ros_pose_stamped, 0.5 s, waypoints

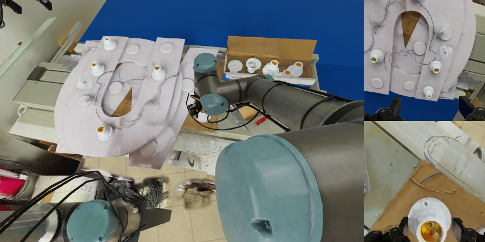R 490 22 35, -1 0 -100, -60 80 0, 69. L 521 526 484, 41 9 -91, -22 98 0, 88. Camera 78 -7 752, 44 15 -89, 17 -98 -8
right_pose: {position: {x: 0.4904, y: 0.0219, z: 0.0353}, orientation: {x: 0.315, y: -0.949, z: 0.000, w: 0.004}}
right_gripper: {position: 0.0689}
left_pose: {position: {x: 0.5211, y: 0.5262, z: 0.4839}, orientation: {x: -0.108, y: 0.971, z: 0.024, w: 0.213}}
left_gripper: {position: 0.0876}

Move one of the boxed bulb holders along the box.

right_pose: {position: {x: 0.4914, y: 0.0221, z: 0.0726}, orientation: {x: 0.315, y: -0.949, z: 0.000, w: 0.001}}
right_gripper: {position: 0.0876}
left_pose: {position: {x: 0.5211, y: 0.5262, z: 0.4839}, orientation: {x: -0.109, y: 0.971, z: 0.024, w: 0.214}}
